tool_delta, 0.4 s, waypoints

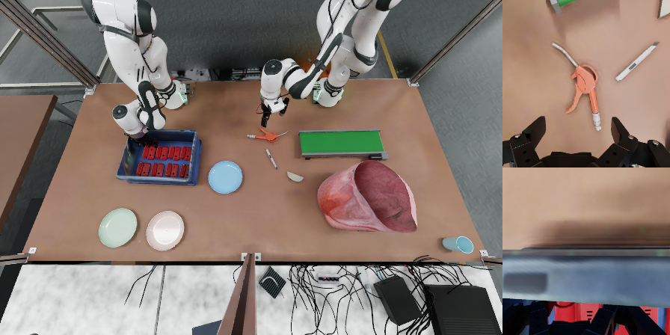R -651 1030 522, -11 99 2, 99 11 -4, 64. L 74 883 604, 0 100 -1, -34 0 -94, 90. Camera 1056, -1 94 34, 100 2 0

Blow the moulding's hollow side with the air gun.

R503492504505501499461 L496503501500500500499
